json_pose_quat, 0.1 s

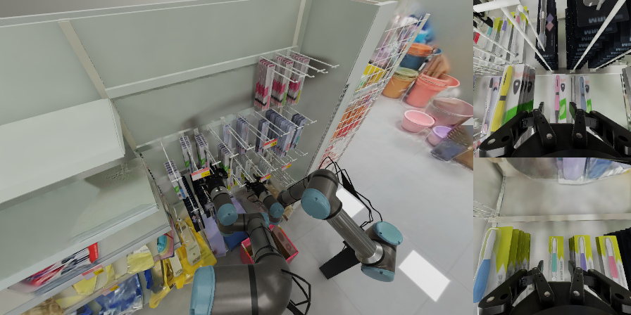R 665 -16 677, 98 -5 -17, 5 100 0, 60. L 660 249 942, 97 -16 -17, 16 99 -1, 61. Camera 70 433 1690, 58 -34 -74, -50 -86 0
{"right": {"position": [0.665, -0.016, 0.677], "rotation": [0.645, 0.022, 0.764, -0.016], "gripper": 0.060}, "left": {"position": [0.660, 0.249, 0.942], "rotation": [0.642, 0.059, 0.763, -0.055], "gripper": 0.061}}

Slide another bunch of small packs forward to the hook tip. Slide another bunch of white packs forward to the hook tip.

{"right": {"position": [0.677, -0.015, 0.676], "rotation": [0.643, 0.021, 0.765, -0.017]}, "left": {"position": [0.674, 0.249, 0.941], "rotation": [0.641, 0.060, 0.763, -0.054]}}
